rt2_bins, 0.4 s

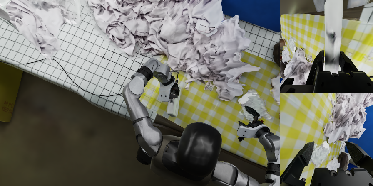R 270 -205 111, 54 57 -63, 65 20 73, 82. L 247 106 74, -17 -50 -85, -21 86 -47, 31. Camera -27 161 1154, 20 8 -98, 39 -92 0

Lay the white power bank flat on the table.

0 128 128 128 128 128 128 0 127 131 110 128 128 129 255
